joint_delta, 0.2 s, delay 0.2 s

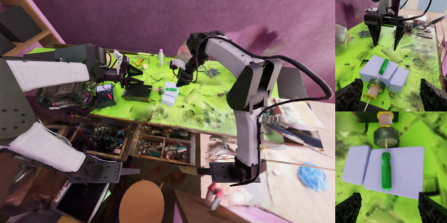R joints 20 137 131 -73 -25 -61, 454 -66 125, 3 46 -89, 99 -11 -2, 69. L joints -3 103 68 -10 70 43, 397 128 197, 18 -95 -25, -98 -19 2, 69. Camera 6 7 544, 50 -2 -86, 0 -100 3

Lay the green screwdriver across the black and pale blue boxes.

R500481505481491488501 L500500500500500500501
